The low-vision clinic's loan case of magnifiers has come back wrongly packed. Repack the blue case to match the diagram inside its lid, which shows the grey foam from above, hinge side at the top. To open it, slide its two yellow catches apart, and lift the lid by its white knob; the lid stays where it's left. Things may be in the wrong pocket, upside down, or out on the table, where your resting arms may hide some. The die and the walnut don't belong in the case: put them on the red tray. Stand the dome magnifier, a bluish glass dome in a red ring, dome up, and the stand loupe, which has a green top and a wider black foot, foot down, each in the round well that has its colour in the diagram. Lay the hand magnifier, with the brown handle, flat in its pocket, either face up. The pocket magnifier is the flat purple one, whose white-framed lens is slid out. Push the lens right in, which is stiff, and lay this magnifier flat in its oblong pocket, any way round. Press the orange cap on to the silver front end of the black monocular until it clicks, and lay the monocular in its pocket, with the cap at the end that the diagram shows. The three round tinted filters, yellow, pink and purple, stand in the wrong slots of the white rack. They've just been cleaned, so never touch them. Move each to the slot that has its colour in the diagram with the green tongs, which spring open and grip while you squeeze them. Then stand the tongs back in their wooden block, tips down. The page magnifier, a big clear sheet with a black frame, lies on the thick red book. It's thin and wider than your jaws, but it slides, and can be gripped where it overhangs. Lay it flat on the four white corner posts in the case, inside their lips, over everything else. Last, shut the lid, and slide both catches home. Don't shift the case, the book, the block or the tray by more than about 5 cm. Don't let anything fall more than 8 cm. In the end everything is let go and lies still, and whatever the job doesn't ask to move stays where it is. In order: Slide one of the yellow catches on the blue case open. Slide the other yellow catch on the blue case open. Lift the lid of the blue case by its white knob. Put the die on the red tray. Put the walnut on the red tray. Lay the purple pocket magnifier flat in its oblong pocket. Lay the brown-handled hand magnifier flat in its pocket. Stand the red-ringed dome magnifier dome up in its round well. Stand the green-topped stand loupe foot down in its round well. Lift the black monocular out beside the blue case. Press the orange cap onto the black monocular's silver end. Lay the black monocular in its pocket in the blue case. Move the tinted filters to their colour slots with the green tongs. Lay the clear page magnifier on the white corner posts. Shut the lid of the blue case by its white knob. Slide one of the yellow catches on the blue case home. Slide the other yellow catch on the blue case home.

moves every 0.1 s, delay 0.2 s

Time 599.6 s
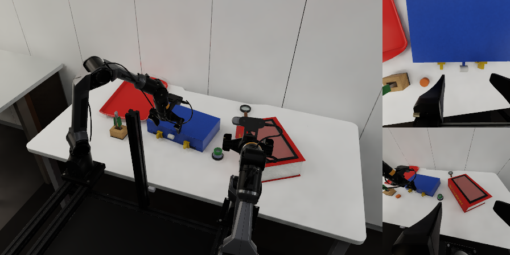C539 R549679452512548587599499486100 L478722520510597521589501454100

L505499501
L504499501
L503500500
hold
hold
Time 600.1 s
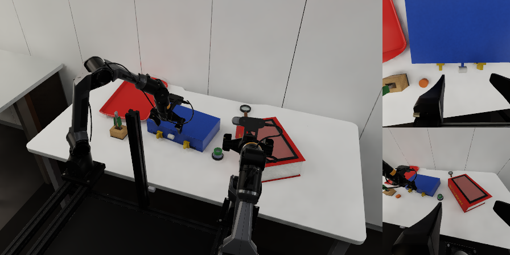C539 R549679452512548587599499486100 L479722521511597522589500454100

hold
hold
L499511498
L499523497
L497536495
L495543493500501501500
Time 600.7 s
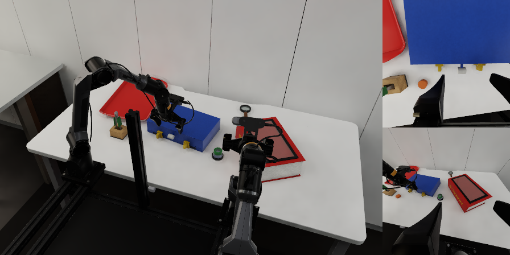C539 R549679452512548587599499486100 L480724521512597523589500454100

L495541496
L497536499
L498530501
L498527502
L496517501
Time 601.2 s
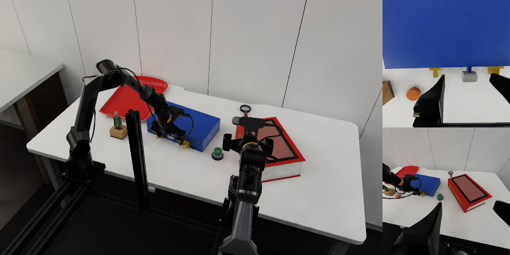C539 R549679452512548587599499486100 L480739520512597523588500453100

L495509501
L485504505499499500500
L476503510
L469503514
L469500515
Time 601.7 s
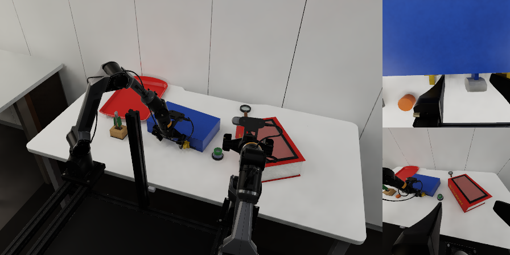C539 R549679452512548587599499486100 L478744521512597523588500452100

L477499510
L486499505
L491499501
L491500501
L499500496499498502500
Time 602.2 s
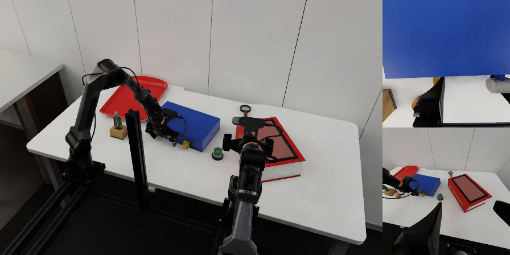C539 R549679452512548587599499486100 L472744525514596523588499452100

L507500490499498503500
L515500486499499503500
L523500483
L525500482
L526500482
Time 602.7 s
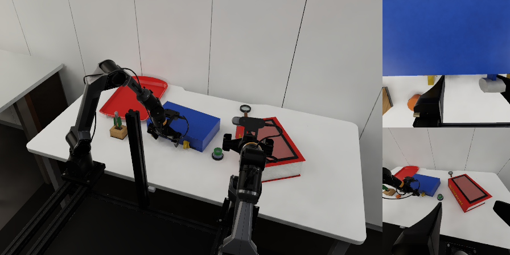C539 R549679452512548587599499486100 L476744522512597523588500453100

L524501484
L522501485
L514501489
L507501493
L503501495
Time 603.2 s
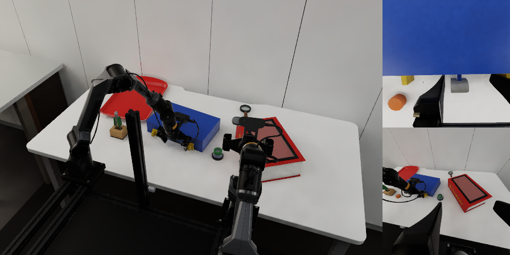C539 R549679452512548587599499486100 L486743517511597523589501454100

L504501496
L497498501500500499500
L489495506
L482490511
L477485514
L483481513499499500462
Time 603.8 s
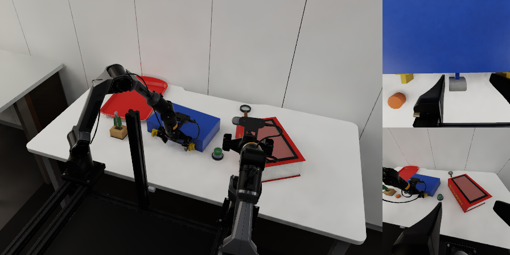C539 R549679452512548587599499486100 L484742518511597523588501453100

L490479510499499500462
L493486505499499501476
L496491502499499501495
L497495501
L498496501
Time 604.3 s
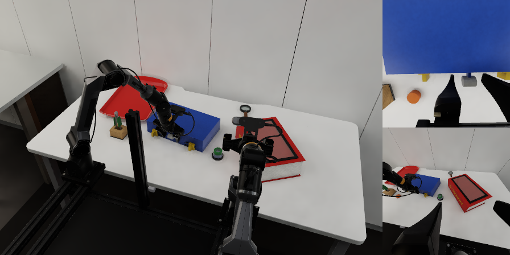C539 R549679452512548587599499486100 L480737522511597523588501453062

L498496501
L498496501
L499497501
L499498501
hold
